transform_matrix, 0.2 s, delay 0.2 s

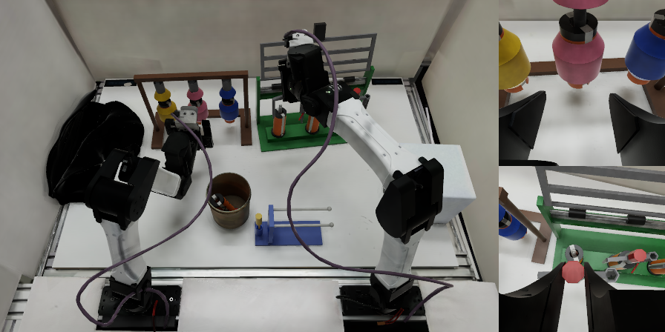R 485 -79 273, 86 18 -48, 22 -98 2, 20. L 487 193 105, 99 -7 -8, -7 -100 1, 73. Camera -178 14 954, 52 1 -85, 0 -100 -2
right matrix: 0.464 0.221 0.858 0.485 0.123 -0.975 0.184 -0.079 0.877 0.020 -0.480 0.273; gripper: 0.020
left matrix: 0.083 -0.066 0.994 0.487 0.005 -0.998 -0.066 0.193 0.997 0.010 -0.083 0.105; gripper: 0.073

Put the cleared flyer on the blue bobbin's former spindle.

right matrix: 0.409 0.104 0.907 0.514 0.042 -0.995 0.095 -0.072 0.912 -0.001 -0.411 0.274; gripper: 0.000
left matrix: 0.083 -0.066 0.994 0.487 0.003 -0.998 -0.066 0.193 0.997 0.009 -0.082 0.105
